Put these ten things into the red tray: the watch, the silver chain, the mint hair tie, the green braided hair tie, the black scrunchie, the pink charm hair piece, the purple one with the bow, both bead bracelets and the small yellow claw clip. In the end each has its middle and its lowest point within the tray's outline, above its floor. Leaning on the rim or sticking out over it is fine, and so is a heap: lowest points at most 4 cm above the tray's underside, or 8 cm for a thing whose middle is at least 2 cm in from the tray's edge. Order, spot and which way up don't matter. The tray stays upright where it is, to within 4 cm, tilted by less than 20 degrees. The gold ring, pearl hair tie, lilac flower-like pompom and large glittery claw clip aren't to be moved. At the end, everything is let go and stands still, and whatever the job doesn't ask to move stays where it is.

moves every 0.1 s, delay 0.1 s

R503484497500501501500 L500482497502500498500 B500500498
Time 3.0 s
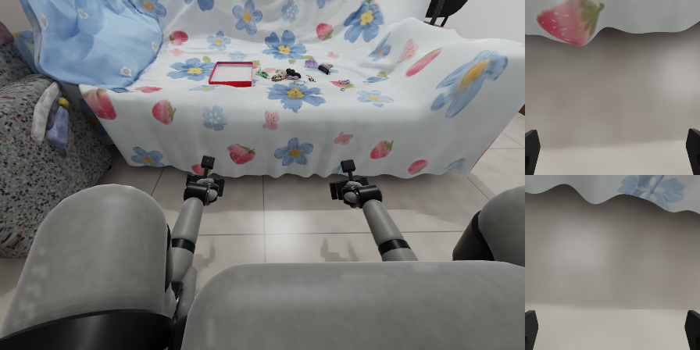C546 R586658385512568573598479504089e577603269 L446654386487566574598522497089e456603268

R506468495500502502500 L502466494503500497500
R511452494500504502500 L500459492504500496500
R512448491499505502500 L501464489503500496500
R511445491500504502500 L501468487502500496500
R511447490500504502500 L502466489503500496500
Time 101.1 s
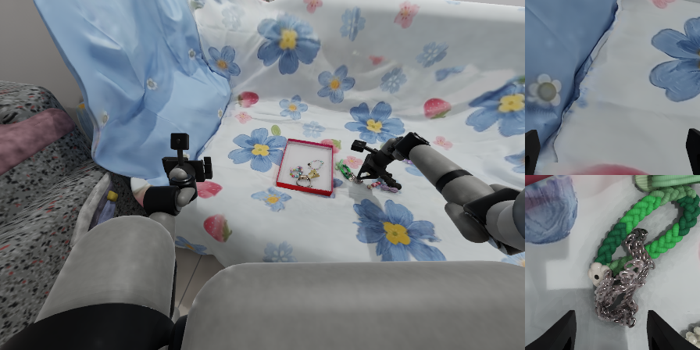C547 R596644384472594520557500582042e595570289 L444611371499537593600501501089e453609244

R501505500
R500505500500500501505
R501506501500501501505
R501505501
R499505500
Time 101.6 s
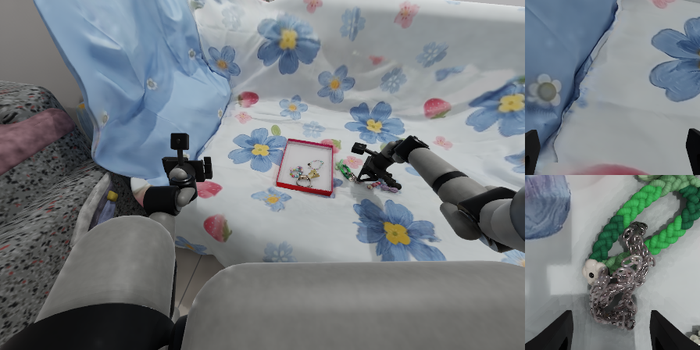C547 R597647384472594519557500582046e593570291 L444611371499537593600501501089e453609244

R499505501
R501505501
R500506500
R499505501
R499505501
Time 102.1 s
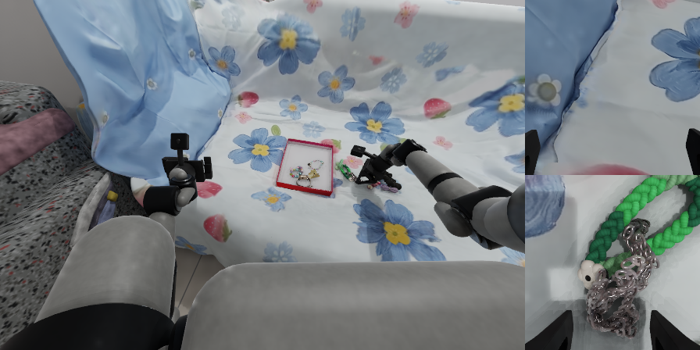C547 R597650384472594519557500582046e591571292 L444611371499537593600501501089e453609244

R499505501
R499504501
R499504501
R499503500
R500500500
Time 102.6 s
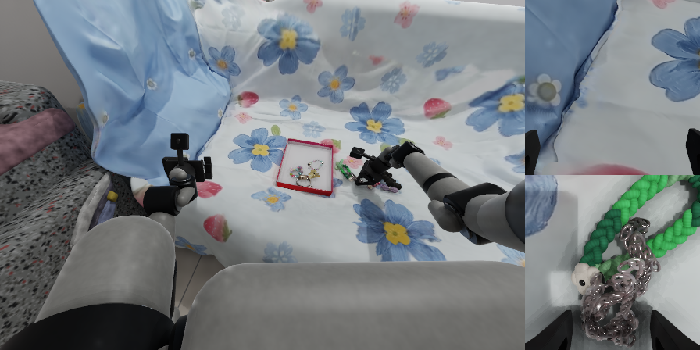C547 R597653385472594520557500582047e589571294 L444611371499537593600501501089e453609244

R500500500
hold
hold
R499502499
R499502499
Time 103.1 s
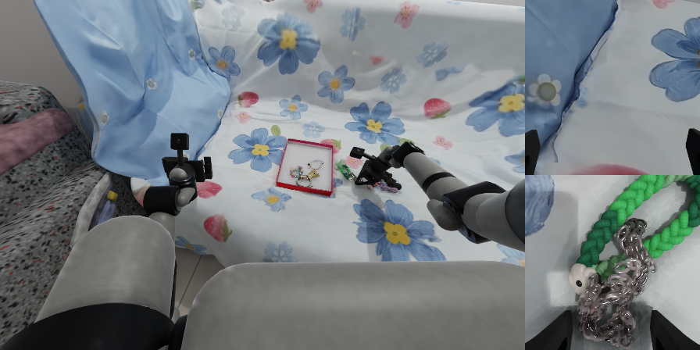C547 R597653385472594520557500582047e589571294 L444611371499537593600501501089e453609244

R499502499500500500460
R499501499500500500460
R500500499500500500469
R500500499500500500469
R500500499500500500469
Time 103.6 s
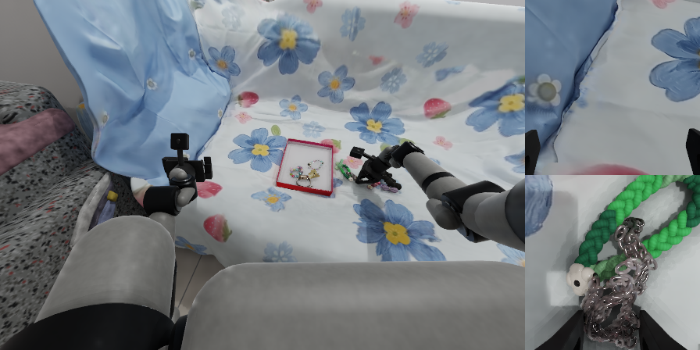C547 R597653385472594520557500582033e589571294 L444611371499537593600501501089e453609244

R500488499
R500476499
R504460499
R507452498
R508468499
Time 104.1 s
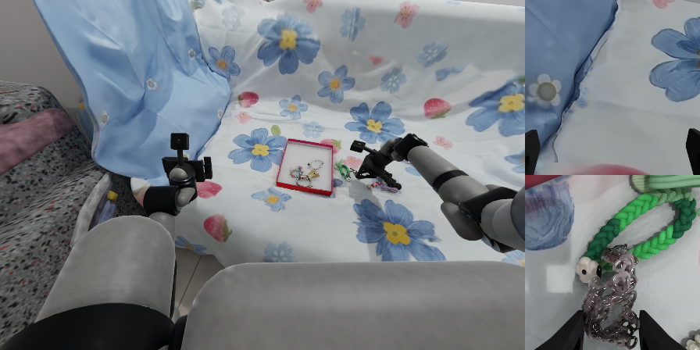C547 R596642385471593520557500582033e594570290 L444611371499537593600501501089e453609244

R505489499
R501499498
R500501497
R500500498
hold
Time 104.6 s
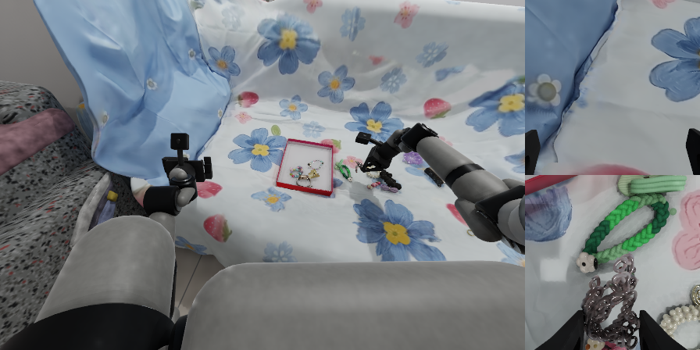C547 R597636386472594521557498582033e598567288 L444611371499537593600501501089e453609244

hold
hold
hold
hold
hold
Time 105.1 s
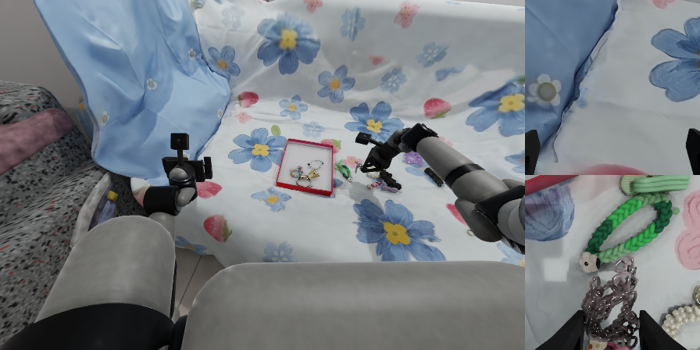C547 R597636385472594521557499582033e598567288 L444611371499537593600501501089e453609244

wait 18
R499489500
R499478500
R492470505501501501490
R488466510502503501490
R476475514503504502490
R469485516504505503490
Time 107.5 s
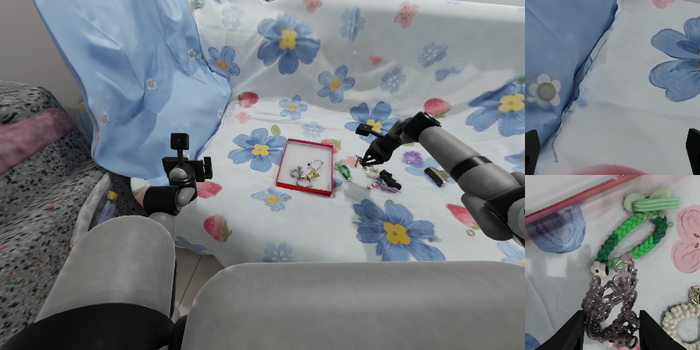C547 R593627386471593521560501580033e599565288 L444611371499537593600501501089e453609244

R464493517504505504490
R461495518505505504490
R464497518505505504490
R463496517505505504490
R464497517504506504490
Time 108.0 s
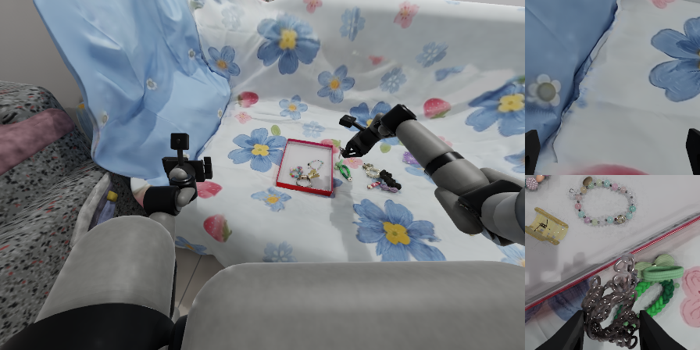C547 R577625394468590529568500574033e592568292 L444611371499537593600501501089e453609244

R465498517504506504490
R464497518505506504490
R467497517505507503490
R467498516504506503490
R466499516504506503490
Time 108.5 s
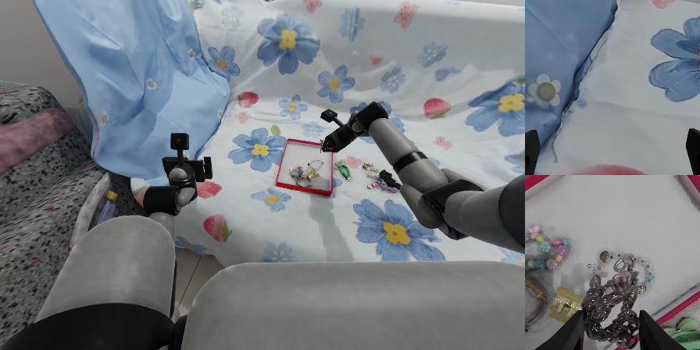C547 R559624401465585539575501566033e581573297 L444611371499537593600501501089e453609244

R467502516504506503490
R467506516504506503490
R474518512503505502490
R479526509503503502490
R490532505
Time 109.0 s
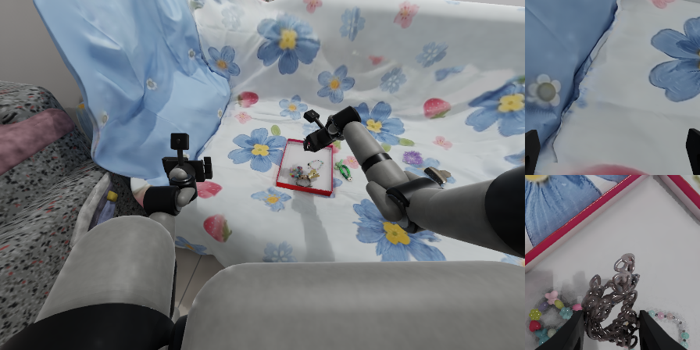C547 R544629408465582546581501559033e568575301 L444611371499537593600501501089e453609244

R497535502
R500527502
R499518502
R498510504
R499505506
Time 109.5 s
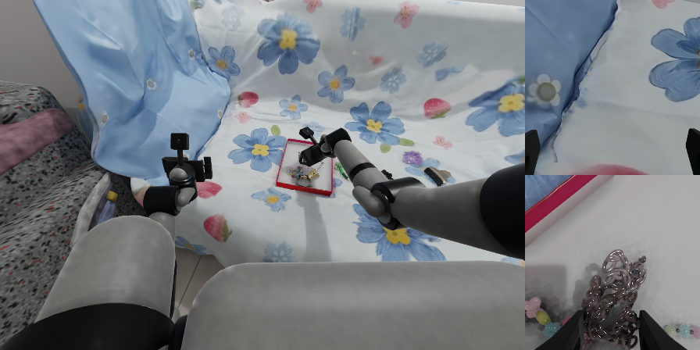C547 R543646407465582545582503558033e561576302 L444611371499537593600501501089e453609244

R499500506502501499514
R499496505502501499514
R499494504502500499513
R501495504
R501496503
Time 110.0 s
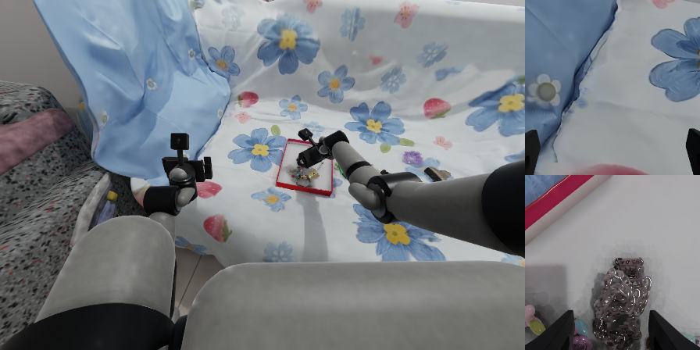C547 R542647408465581547582502557045e559574304 L444611371499537593600501501089e453609244

R502498502
R502498502
R502488500
R503478498
R506473495
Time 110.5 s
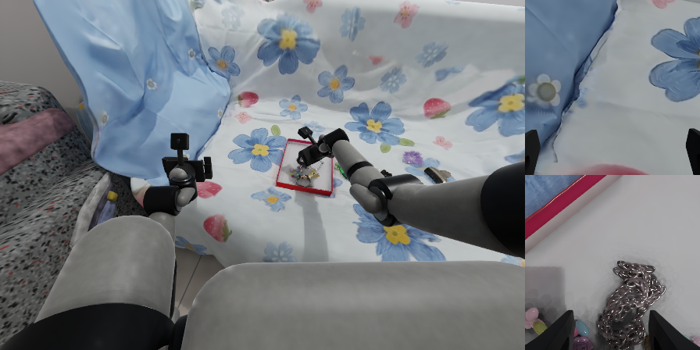C547 R542644409466581548582501558045e561575303 L444611371499537593600501501089e453609244

R508475493
R506490492
R501500495
R499504496
R499504496
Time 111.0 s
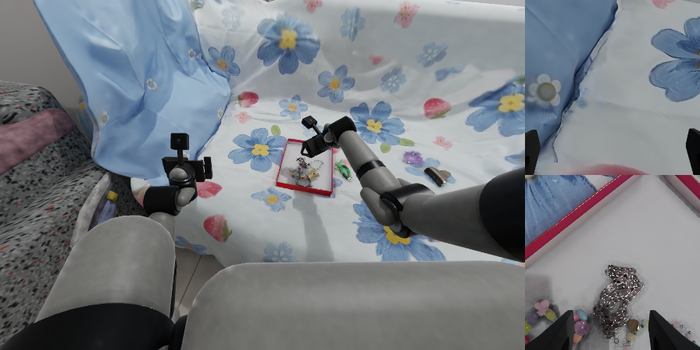C547 R544634408467580549582499557045e566578300 L444611371499537593600501501089e453609244

R499503497
R499503497
R500502497
R500501498
hold
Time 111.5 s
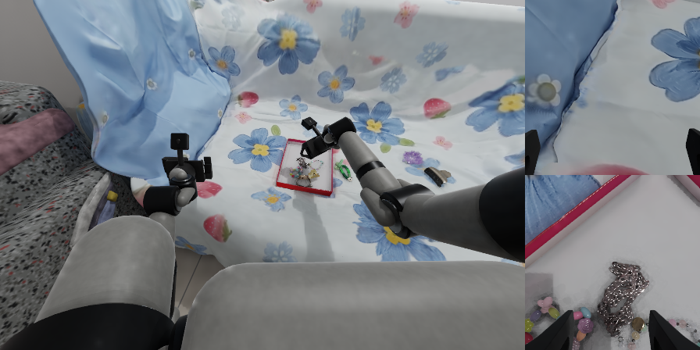C547 R544635407466581548582500557045e566578300 L444611371499537593600501501089e453609244

hold
R499498501
hold
R499498501
hold
R510499498500504500500
R521499495499507499500
R532500492498511498500
R540501491498513498500
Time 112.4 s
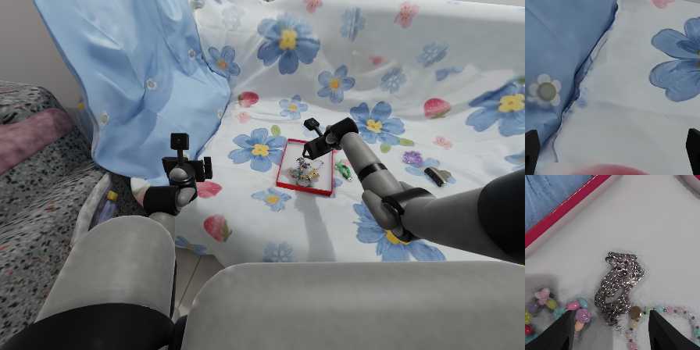C547 R548635406469582548585501553045e567580298 L444611371499537593600501501089e453609244

R540502490498513498500
R539502489497513498500
R538501490497513498505
R538500491497513498505
R537500490497513498505
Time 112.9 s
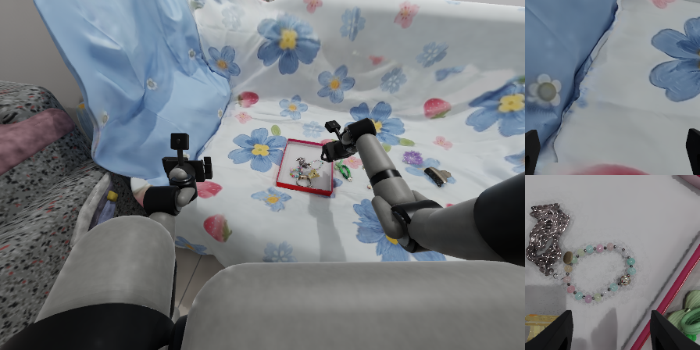C547 R567635401482585550595501532047e571583295 L444611371499537593600501501089e453609244

R537500490497513498500
R523500494499508499500
R521501495499507499500
R522503494498508499500
R524503493498509499500
